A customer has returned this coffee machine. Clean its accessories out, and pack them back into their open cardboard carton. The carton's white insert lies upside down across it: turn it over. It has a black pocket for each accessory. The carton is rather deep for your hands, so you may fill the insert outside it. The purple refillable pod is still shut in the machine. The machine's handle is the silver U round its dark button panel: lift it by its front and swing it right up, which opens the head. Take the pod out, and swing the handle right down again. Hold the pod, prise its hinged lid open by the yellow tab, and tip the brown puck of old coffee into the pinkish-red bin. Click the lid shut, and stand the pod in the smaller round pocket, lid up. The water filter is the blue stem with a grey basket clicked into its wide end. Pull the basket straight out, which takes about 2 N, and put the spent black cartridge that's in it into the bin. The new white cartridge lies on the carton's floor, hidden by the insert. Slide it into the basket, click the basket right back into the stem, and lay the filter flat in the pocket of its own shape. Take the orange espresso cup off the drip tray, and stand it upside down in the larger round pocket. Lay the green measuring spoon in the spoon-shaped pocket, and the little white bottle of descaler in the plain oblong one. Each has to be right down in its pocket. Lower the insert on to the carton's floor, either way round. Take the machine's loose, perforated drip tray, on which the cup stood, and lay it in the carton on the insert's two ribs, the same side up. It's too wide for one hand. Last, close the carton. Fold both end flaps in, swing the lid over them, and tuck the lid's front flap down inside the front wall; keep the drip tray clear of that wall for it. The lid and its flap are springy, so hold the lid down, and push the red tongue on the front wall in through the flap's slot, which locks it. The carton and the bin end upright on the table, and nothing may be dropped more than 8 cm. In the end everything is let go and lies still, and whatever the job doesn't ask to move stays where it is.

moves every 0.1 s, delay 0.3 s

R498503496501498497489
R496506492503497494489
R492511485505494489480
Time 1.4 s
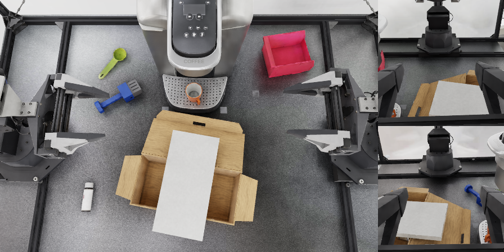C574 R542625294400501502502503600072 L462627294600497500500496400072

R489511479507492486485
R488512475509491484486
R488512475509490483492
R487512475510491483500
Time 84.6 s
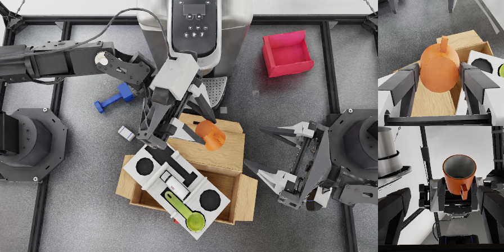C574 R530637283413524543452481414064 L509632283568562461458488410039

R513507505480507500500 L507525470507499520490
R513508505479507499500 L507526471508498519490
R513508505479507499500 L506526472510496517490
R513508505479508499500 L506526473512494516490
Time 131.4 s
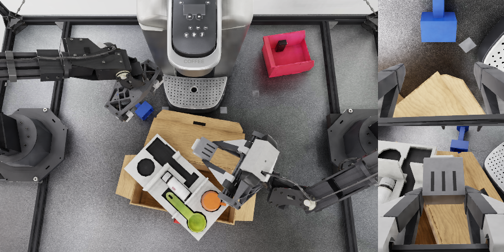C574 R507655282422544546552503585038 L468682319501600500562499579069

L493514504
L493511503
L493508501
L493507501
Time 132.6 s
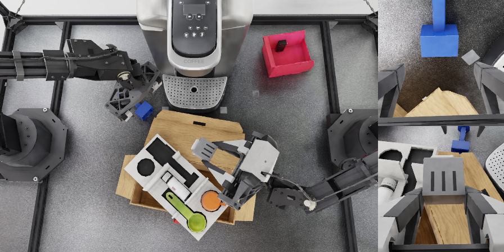C574 R507655282422544546552503585038 L466687320500600499564501577069

hold
L501508500
L501516501
L501522500500501500500
L501525500
L501522500
L501518500
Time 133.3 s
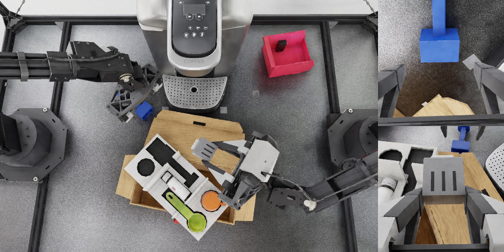C574 R507655282422544546552503585038 L466692320500600499564501577069

L500516499
L500516499
L500510499
L500504499
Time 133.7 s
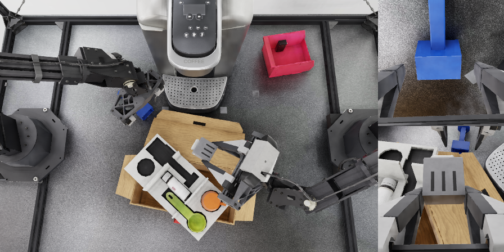C574 R507655282422544546552503585038 L466699320500600499564501577069

hold
hold
L500501499500501500462
L500501499500501500462
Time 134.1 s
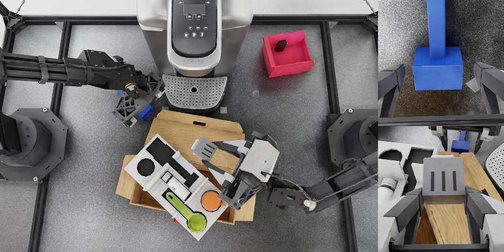C574 R507655282422544546552503585038 L466701320500600499564501577069

L501500499500500500476
L500500499500500500488
L500500499500500500488
L500500499500500500488
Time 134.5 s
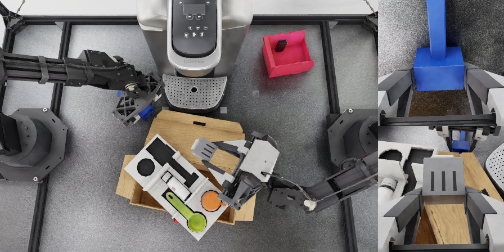C574 R507655282422544546552503585038 L466701320500600499564501576044

L500490499
L500480499
L498467497
L499457496501498498490
L496452486501496497490
L492451476501494497490
